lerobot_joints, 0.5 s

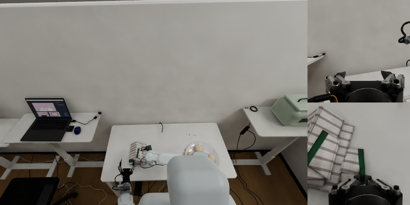R joints -1 86 -64 73 121 -20 68, 500 114 32, 38 3 -92, 20 -98 6, 12. L joints 100 -91 -42 -120 2 -7 5, 413 301 210, 99 8 -10, 6 -98 -17, 86. Camera -82 76 1356, 70 0 -72, -2 -100 -2
{"right_j1.pos": -1.5, "right_j2.pos": 86.1, "right_j3.pos": -63.6, "right_j4.pos": 73.4, "right_j5.pos": 120.5, "right_j6.pos": -20.1, "right_j7.pos": 68.5, "right_grip.pos": 14, "left_j1.pos": 99.8, "left_j2.pos": -91.4, "left_j3.pos": -41.9, "left_j4.pos": -119.7, "left_j5.pos": 2.1, "left_j6.pos": -6.7, "left_j7.pos": 5.4, "left_grip.pos": 96}

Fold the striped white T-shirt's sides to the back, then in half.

{"right_j1.pos": 6.8, "right_j2.pos": 81.3, "right_j3.pos": -65.7, "right_j4.pos": 80.6, "right_j5.pos": 122.7, "right_j6.pos": -28.7, "right_j7.pos": 68.2, "right_grip.pos": 0, "left_j1.pos": 101.4, "left_j2.pos": -82.3, "left_j3.pos": -37.6, "left_j4.pos": -119.5, "left_j5.pos": -0.3, "left_j6.pos": -7.7, "left_j7.pos": -2.9, "left_grip.pos": 71}
